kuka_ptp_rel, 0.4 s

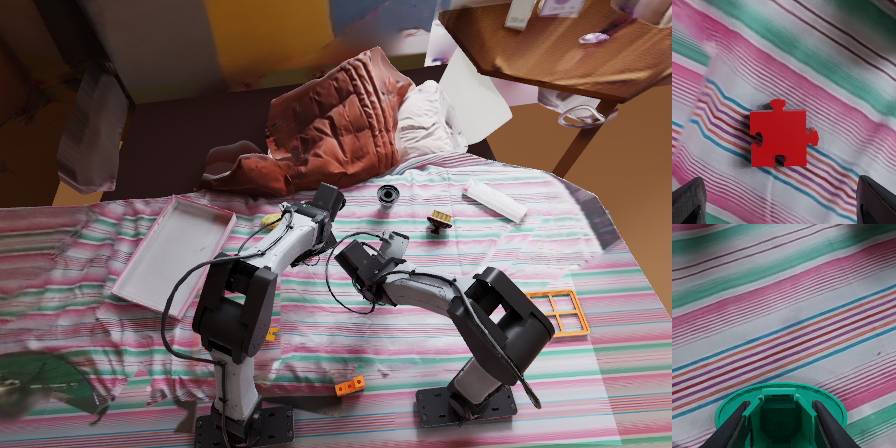R joints 37 93 46 -23 36 59, 310 -116 53, 57 -30 -76, -46 -89 0, 29. L joints -29 111 80 -46 -16 -50, 377 72 65, 31 14 -94, 39 -92 -1, 73. Camera -95 31 943, 52 -4 -85, -11 -99 -2

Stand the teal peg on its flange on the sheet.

R: PTP_REL {A1 -0.19, A2 0.04, A3 -0.10, A4 0.42, A5 -0.02, A6 -0.66}
R: GRIP(43.1)
L: PTP_REL {A1 0.28, A2 0.71, A3 -1.20, A4 1.75, A5 0.09, A6 0.31}
L: GRIP(73.7)
